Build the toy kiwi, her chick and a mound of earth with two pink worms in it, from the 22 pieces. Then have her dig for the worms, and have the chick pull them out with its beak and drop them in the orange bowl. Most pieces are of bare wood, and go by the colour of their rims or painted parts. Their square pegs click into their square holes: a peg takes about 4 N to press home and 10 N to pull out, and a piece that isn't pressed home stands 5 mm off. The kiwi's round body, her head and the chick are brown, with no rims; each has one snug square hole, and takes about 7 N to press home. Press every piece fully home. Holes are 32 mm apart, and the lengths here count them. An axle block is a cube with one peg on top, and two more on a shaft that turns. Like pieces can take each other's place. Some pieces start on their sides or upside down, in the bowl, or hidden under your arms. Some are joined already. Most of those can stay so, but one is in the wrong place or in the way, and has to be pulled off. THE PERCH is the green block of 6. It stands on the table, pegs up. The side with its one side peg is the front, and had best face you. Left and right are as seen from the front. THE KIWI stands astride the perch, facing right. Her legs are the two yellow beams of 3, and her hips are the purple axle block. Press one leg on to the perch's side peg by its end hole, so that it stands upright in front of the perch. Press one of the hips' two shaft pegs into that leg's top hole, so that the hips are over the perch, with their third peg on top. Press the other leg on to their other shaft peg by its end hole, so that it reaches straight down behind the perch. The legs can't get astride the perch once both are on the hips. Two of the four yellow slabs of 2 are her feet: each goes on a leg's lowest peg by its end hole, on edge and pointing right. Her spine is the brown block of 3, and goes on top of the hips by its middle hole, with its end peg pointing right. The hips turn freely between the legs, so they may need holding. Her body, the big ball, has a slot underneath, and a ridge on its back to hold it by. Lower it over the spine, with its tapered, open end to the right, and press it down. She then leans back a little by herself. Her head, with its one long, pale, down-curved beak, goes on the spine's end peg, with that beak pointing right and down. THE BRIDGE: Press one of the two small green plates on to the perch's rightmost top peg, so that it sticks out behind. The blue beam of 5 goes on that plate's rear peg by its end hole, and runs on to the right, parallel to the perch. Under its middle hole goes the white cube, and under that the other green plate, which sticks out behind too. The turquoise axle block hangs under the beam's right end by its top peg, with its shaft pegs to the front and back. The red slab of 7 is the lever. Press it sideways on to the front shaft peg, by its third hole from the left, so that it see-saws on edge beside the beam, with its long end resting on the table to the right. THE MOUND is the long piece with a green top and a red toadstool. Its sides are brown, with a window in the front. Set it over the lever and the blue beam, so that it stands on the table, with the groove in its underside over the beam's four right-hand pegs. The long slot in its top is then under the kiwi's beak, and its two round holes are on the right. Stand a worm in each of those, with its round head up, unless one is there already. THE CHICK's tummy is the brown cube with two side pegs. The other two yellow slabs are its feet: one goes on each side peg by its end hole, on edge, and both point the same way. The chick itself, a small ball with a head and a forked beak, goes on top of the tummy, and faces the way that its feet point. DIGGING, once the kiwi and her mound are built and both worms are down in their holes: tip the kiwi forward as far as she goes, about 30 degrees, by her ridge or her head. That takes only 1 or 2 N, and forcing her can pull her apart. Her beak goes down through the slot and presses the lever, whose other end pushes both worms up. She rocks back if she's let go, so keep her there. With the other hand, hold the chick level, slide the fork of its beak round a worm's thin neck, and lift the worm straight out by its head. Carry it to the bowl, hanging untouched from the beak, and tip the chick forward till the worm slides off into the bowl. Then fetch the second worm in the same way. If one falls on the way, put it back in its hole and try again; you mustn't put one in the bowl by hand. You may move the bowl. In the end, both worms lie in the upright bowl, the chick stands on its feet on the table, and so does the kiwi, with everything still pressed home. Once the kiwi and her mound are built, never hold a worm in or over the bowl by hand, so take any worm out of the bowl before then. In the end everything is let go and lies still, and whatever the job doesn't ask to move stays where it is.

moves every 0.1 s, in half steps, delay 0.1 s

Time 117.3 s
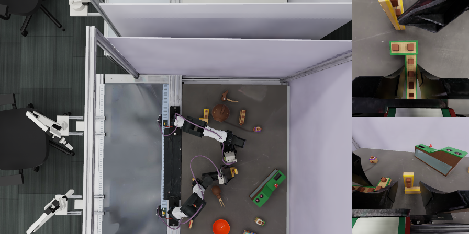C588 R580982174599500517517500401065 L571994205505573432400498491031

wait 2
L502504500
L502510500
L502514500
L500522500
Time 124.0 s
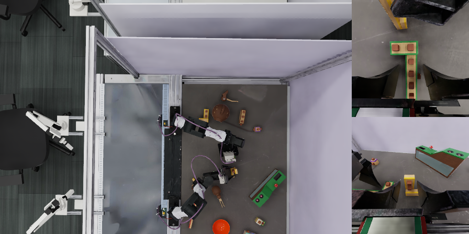C588 R582982174599498517517501401050 L573999204508571430400503491067

R512526504
R514528504
R516532502
R516532500
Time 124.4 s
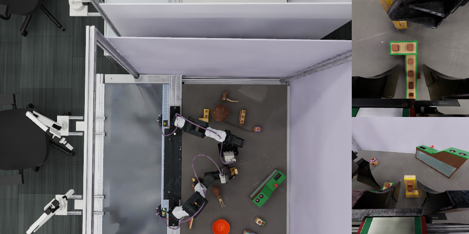C588 R583983175598498517517501402050 L572999204508571430400502491067

R516530500
R516532500
R512530500
R508526500
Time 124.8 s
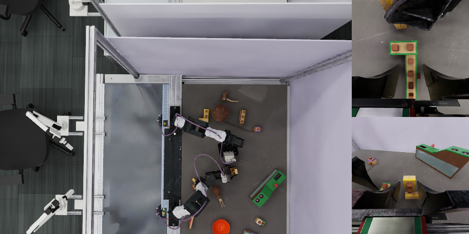C588 R586986175598498517517501402050 L572999204508571430400502491067

R504520500
R502516500
R502518500
R502518498
R502518498
R502518498
R502520498
R502518498
R502518498
R502520498
R502518498
R502518498
R502518498
R502520498
R502518498
R502518498
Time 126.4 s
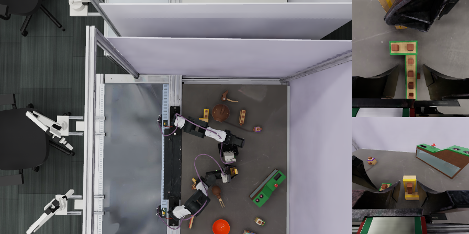C588 R586987176598498518518501402050 L572999204508571430400502491067

R502514498
R502512498
R500512498
R500512498
R502512498
R500512498
R500512498
R502512498
R500512498
R500512498
R500512498
R500512498
R500512498
R500512498
R500510498
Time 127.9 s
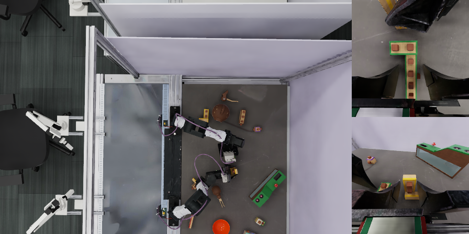C588 R586987176598499518518501402050 L572999204508571430400502491067

R502506498
hold
hold
R500500500500500500460
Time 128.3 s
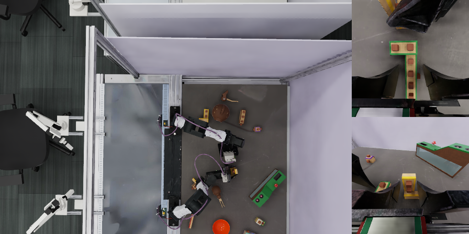C588 R586989175598499518518500402050 L572999204508571430400502491067

R500500502500500500460
R500500500500500500461
R500500500500500500471
R500500502500500500470
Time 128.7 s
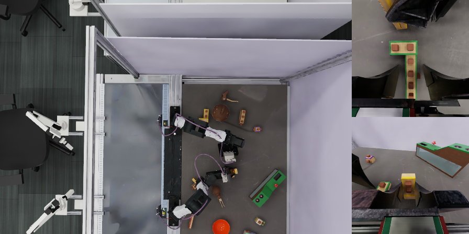C588 R586989175598499518518500402031 L572999204508571430400502491067

R500500502500500500470
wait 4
R500494500 L500492504
R500486500 L500486506
R496472500 L498470516
R494456500 L500454524
R482436500 L503434544494502498500
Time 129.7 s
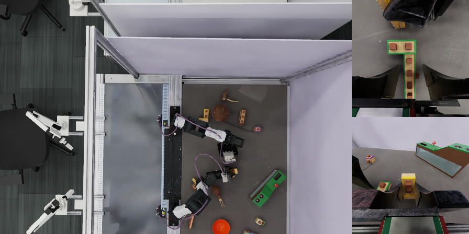C588 R586988175598500518518500402031 L570999205505572431400499491067

R472416501 L509416560488504496500
R460410497 L511422578478506496500
R446424497 L502438586472510499500
R450460495494502506490 L491460562474512498500
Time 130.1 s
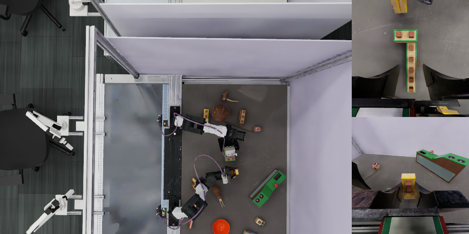C588 R584974177598495519519503402031 L572993216506569428401498489067

R458462493492502508490 L485476556470510497500
R464454493490504508490 L489488550464508495500
R470432493492502508490 L489496544464506493500
R474412496494502506490 L489508538468502497500
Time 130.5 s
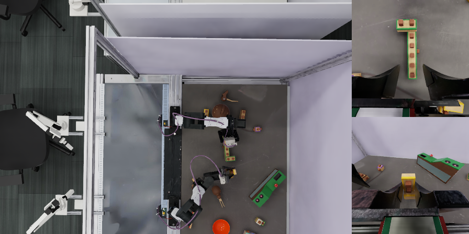C588 R580968177598497519519502402031 L572990225507561421400499491067

R482420498496502506490 L482514518476504500500
R486418498496502506490 L484508500482506500500
R482422494494502506490 L486502494486504502500
R480426492494502506490 L488502494488504502500
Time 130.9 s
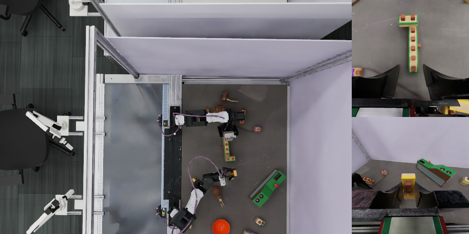C588 R579955178598497519519502402031 L572992230508555417400502491067

R476414486496500506490 L488502496490502504500
R474410483498500506490 L488502496490500506500
R472414479496500506490 L488504498490500506500
R466414477498500506490 L488504498490500506500
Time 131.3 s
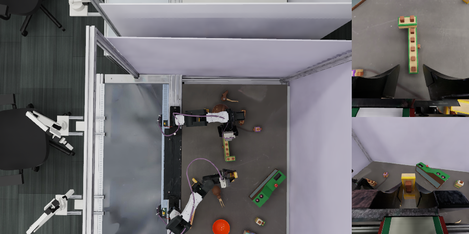C588 R577940176598498519519501402031 L572992229508554416400503492067

R460418475498500506490 L490504498492500506500
R460436477496500508490 L490504498492500508500
R458458485498500510490 L490504498492500508500
R456478497498498512490 L490504498492500508500
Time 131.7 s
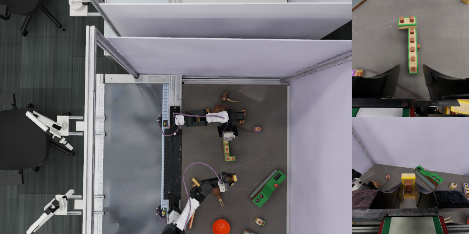C588 R574929174598499520520501402031 L571992229508553416400503493067

R456520519498498514490 L492502498492500506500
R457546533498498514490 L492502500492498506500
R465550535502498512490 L492502500492498506500
R469568537500500512490 L492502500492498506500
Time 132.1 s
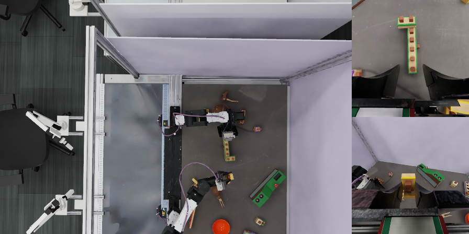C588 R569930178597503523523501403031 L571992229507553416400502493067

R469584537498500514490 L492502498492498506500
R465592541500500514490 L492502498492498506500
R471574527500502510490 L494502500492500506500
R468572523502502508490 L494502500494500504500
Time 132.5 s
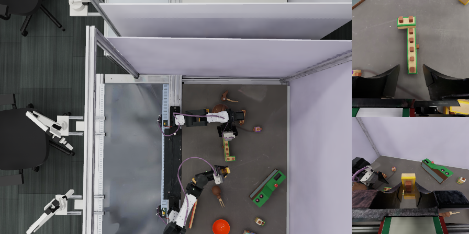C588 R565940186596509526526501403031 L571992229507553415400502493067

R464570521502504508490 L496502500494500504500
R459580527504502508490 L496500500494498504500
R464568519502502506490 L498498500494498504500
R464572515500502506490 L498498500494498504500
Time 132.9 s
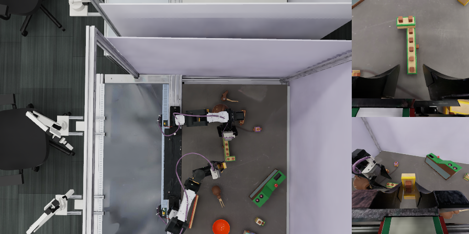C588 R560949191595512527527502404031 L571992229507552415400501493067

R460570511502504506490 L496500500494498504500
R452576519502504506490 L498500500494498504500
R460566511502504506490 L496500500494498504500
R460572509500504506490
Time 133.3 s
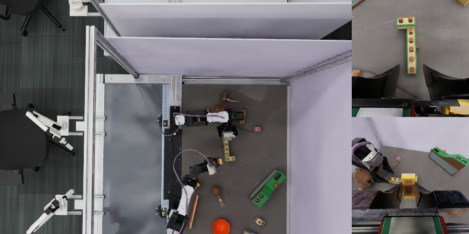C588 R555958196595515529529502404031 L571992229507552415400501493067

R460570503502504506490
R456576507502504506490
R462590517498502506490
R478592524498502506490
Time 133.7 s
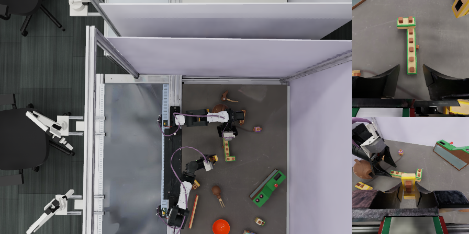C588 R550968200594518531531502405031 L571992229507552415400501492067

R490566512500504504490
R516550516502506502490 L496502500
R534526525506504500490
R549520533508504500490
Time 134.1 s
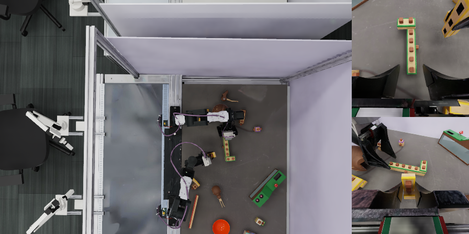C588 R549980203593522530531499405031 L571992229507550414400500492067

R553518531506502500490
R548512521
R540504519
R532502517
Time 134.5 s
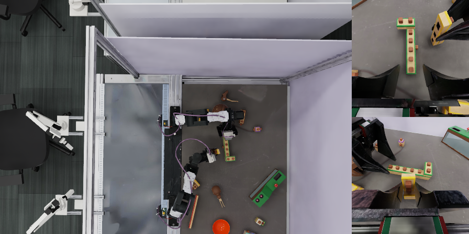C588 R556985208593522529530501405031 L570992229507550414400499492067

R526500515
R520500510
R518498508
R518498508
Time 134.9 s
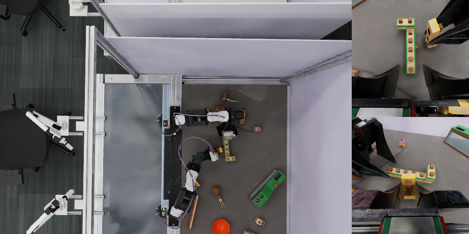C588 R560987210593522530530502405031 L570992229507550414400499492067

R520498506
R520500506
R514500504
R510496502
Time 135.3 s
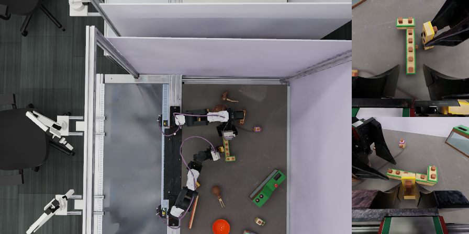C588 R563988211593522530531502405031 L570992229507550414400499492067

R506494500
R504490500
R504490500
R504492500
R504492498
R504492498
R504492498
R504492498
R504492498
R504492498
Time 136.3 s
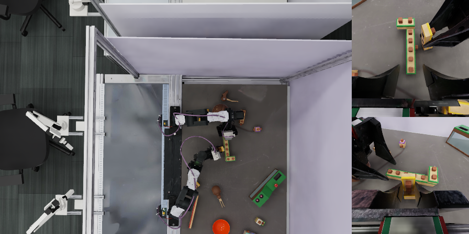C588 R563988211593522531531502405031 L570992229507550414400499492067

R504492498
R502492500
R502494500
R500494500
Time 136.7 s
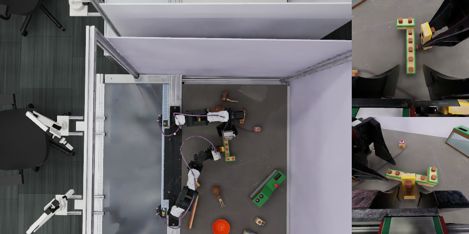C588 R564988211593522530531502405031 L570992229507550414400499492067

R500496498
hold
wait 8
L502504498500500498482
L502510496500500498482
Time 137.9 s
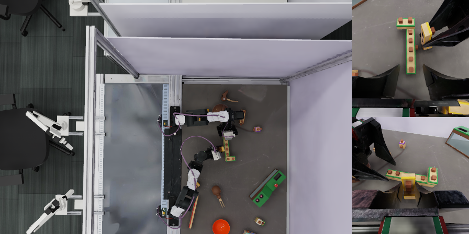C588 R564988211593521530531502405031 L570992229507550414400499492064

L502516492500500498487
L500520490
L496524486
L492528486498498504500
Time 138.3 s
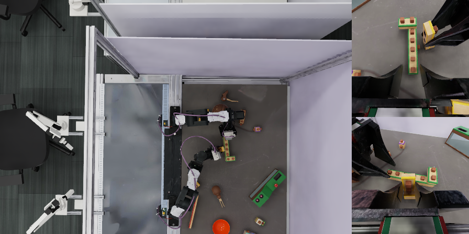C588 R564987211593521530530502405031 L572992229508550414400502492049

L486526486498498506500
L486526484498498506500
L486526480
L486528478
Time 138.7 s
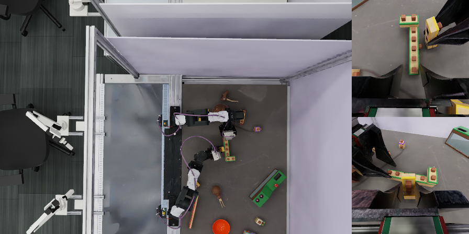C588 R564987211593521530530502405031 L572995229510550414401503490049

L486528476
L486526478498502506500
L486526478498502506500
L486526478498502506500
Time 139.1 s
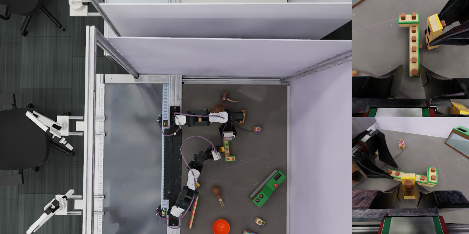C588 R564987211593521530530502405031 L573997228510550414401503490049

L484524480
L484518482
L482514486
L482512486
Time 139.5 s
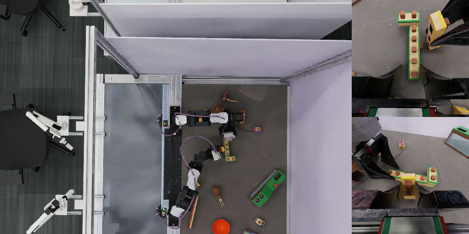C588 R564987211593521530530502405031 L573999227510550414401503490049

L482512486
L482512486
L482512486
L482512486
L484510488
L492504492
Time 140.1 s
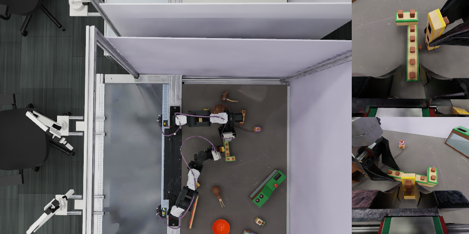C588 R564987211593521530530502405031 L571999226509550414400501491049

L498500496
hold
L498498498500500500460
L498500498500500500460
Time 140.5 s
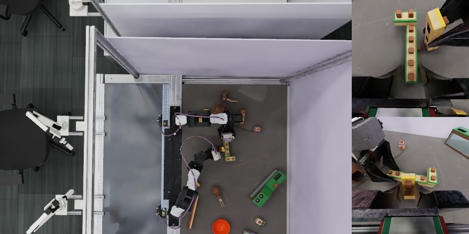C588 R564987211593521530530502405031 L571999225508550414400500491044

L498498498500500500462
L498498500500500500470
L498498500500500500469
L498498500500500500469
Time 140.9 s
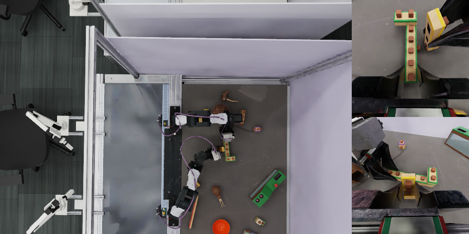C588 R564987211593521530530502405031 L571999225508549413400500490031

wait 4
R506502500
R512502502502500500490
R518502502
R522502502504500498490
R520504506
R516504510
R512510512
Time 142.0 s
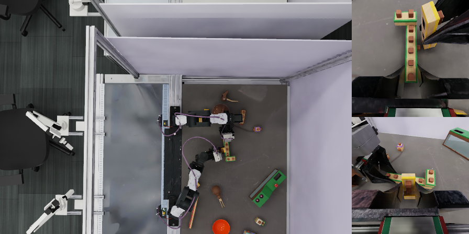C588 R566986210594519528528504404031 L571999225508549413400500490031

R510512514
R510512514
R508512514
R506512514
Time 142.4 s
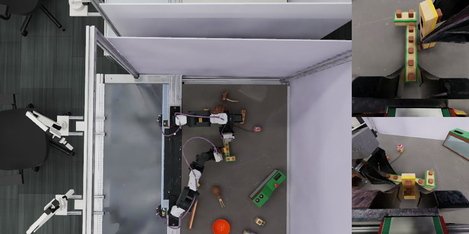C588 R567986210594519529528504404031 L571999225508549413400500490031

R506512514
R506512514
R506512514
R506512514
R506512514
R504514510
R502514506
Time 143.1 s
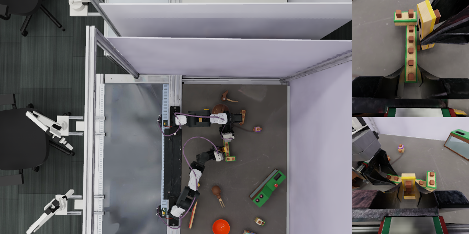C588 R568985211594519530530504405031 L571999225509549413400501490031

R500512502
R500510502
R500510502
R500510502
R500510502
R500510502
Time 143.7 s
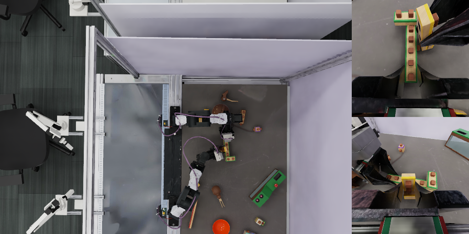C588 R568986211593519530530504405031 L571999225509549413400501490031

R500506500
hold
hold
hold
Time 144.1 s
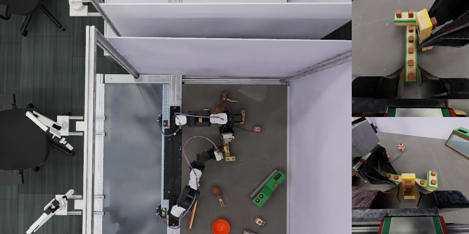C588 R568987211593520530530504405031 L571999225508549413400500490031

R500502502
R500506502
R502508504
R502510506
R502508506
R500506508
R500506508
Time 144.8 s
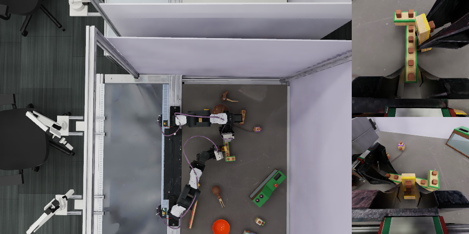C588 R568989212593520530530503405031 L571999225509549413400500490031

R500508510
R500510510
R500510510
R498510508
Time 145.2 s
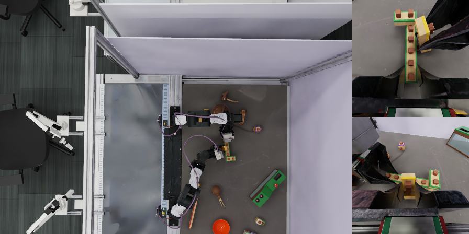C588 R568989213593520530530503405031 L571999226509550414400501490031

R498510506 L496500498
R496510502
R496510502
R496510502
R496510502 L496500498
R496510502
R496510502
R498510502
R498510502
R498510500
R498510502
R498510502
R498510502
R498510502
R498510502
R498510502
R498510502
R500508504502498500490 L490498492496500506490
R502506506504498498490 L484494488494502508490
R502506506 L482494486492502510490
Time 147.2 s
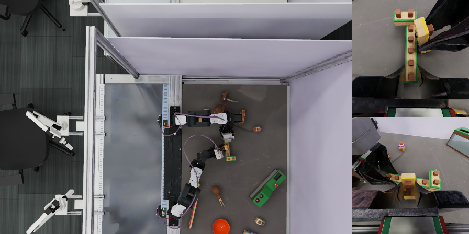C588 R569989213594518530530503405031 L571999226509550414400502490031

R502504506504500496490 L478492484490502512490
R500506506504504494490 L476492482490502512490
R500506506506506492490 L476490480488502512490
R500506506506508490490 L476490480488502512490
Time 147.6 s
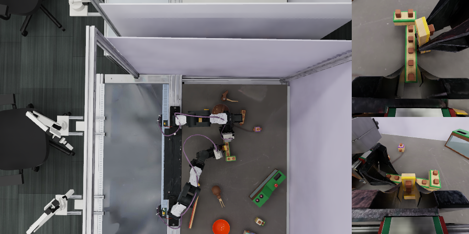C588 R568989213595516528528503404031 L571999226509550414400502490031

R500506506506508490490 L476490480488502512490
R500506506504510490490 L474492483490502514490
R500504504504510488490 L474492483490502514490
R502502502506512488490 L472494483490502514490
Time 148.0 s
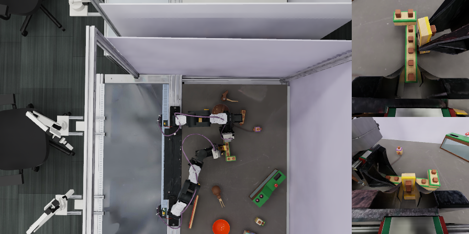C588 R568989213597509522522502402031 L571999226509550414400502490031

R502502500506512488490 L470496485492502516490
R504500498506512490490 L470498485492502516490
R506498496506512490490 L470500487494502516490
R506496496506510490490 L468502487494502518490
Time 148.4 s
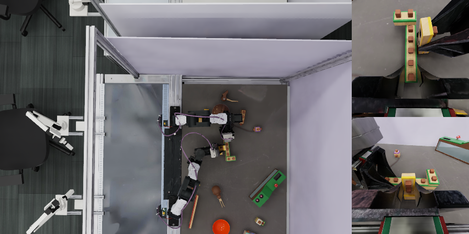C588 R568989213599503515515501401031 L571999226509550414400501490031

R508496494506512490490 L468504489494502518490
R508494492506510492490 L466506489496502518490
R510492492506510492490 L464508491496502518490
R518490488510508496490 L454508489496502524490
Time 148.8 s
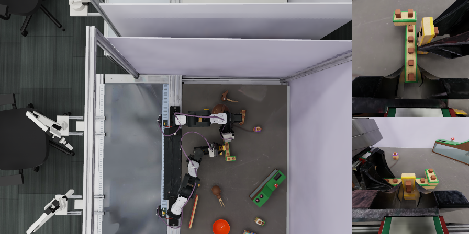C588 R567988213599498511511502401031 L571999226509550414400501490031

R524488486514508496490 L444510485497502530490
R532484481518508498490 L432512483495502536490
R538482477522508498490 L420512482495504542490
R538482481514508498490 L422512481495504542490
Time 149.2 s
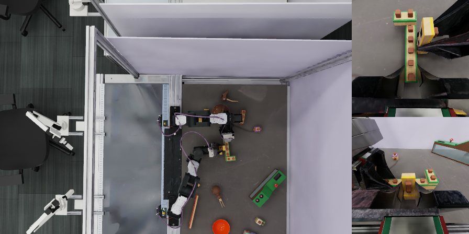C588 R567988213599497510510502401031 L571999226509550414400500490031

R538482485508508496490 L422512481495504542490
R538482487502508496490 L422512481495504540490
R538482491498508496490 L422512481495504540490
R536482489500506496490 L424512481495504540490
R534482487502506496490 L426512481495504540490
